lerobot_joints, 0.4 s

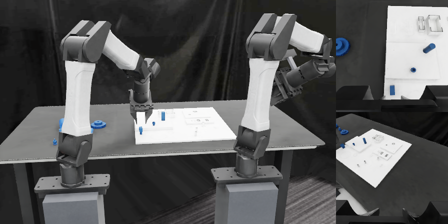R joints -59 95 77 -78 -54 -97, 239 -431 157, 67 46 -58, 57 -82 1, 48. L joints -36 101 68 -28 -21 -33, 343 50 65, 58 3 -82, 4 -100 0, 31. Camera -843 66 496, 94 -9 -32, -10 -100 0
{"right_j1.pos": -59.4, "right_j2.pos": 94.8, "right_j3.pos": 76.7, "right_j4.pos": -77.6, "right_j5.pos": -54.4, "right_j6.pos": -97.3, "right_grip.pos": 64, "left_j1.pos": -35.9, "left_j2.pos": 101.4, "left_j3.pos": 68.1, "left_j4.pos": -27.5, "left_j5.pos": -21.1, "left_j6.pos": -32.7, "left_grip.pos": 42}

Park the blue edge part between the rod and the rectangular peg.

{"right_j1.pos": -59.4, "right_j2.pos": 94.8, "right_j3.pos": 76.7, "right_j4.pos": -77.6, "right_j5.pos": -54.4, "right_j6.pos": -97.3, "right_grip.pos": 65, "left_j1.pos": -33.4, "left_j2.pos": 109.0, "left_j3.pos": 72.6, "left_j4.pos": -28.9, "left_j5.pos": -18.2, "left_j6.pos": -34.9, "left_grip.pos": 41}
